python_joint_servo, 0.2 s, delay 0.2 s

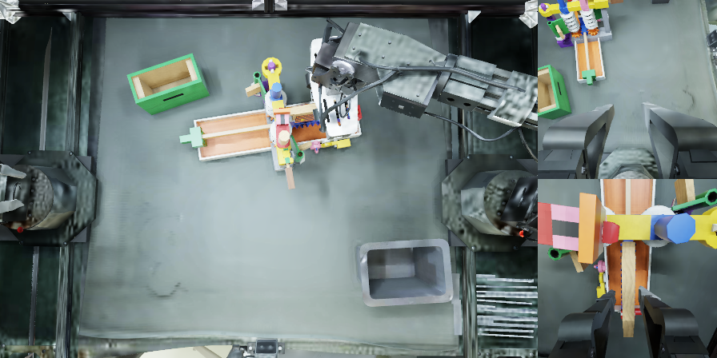R joints -26 10 3 1 76 146, 169 -92 141, 0 0 -100, 99 17 0, 24. L joints -1 -63 32 1 77 -1, 8 309 319, 0 -69 -73, -100 1 0, 26. Camera -5 -7 717, 7 1 -100, 1 -100 0
right.servo_j([-0.448, 0.176, 0.048, 0.009, 1.318, 2.549])
right.gripper.move(0.024)
left.servo_j([-0.022, -1.102, 0.559, 0.018, 1.342, -0.015])
left.gripper.move(0.026)

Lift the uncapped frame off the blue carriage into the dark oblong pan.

right.servo_j([-0.448, 0.179, 0.054, 0.010, 1.309, 2.549])
right.gripper.move(0.023)
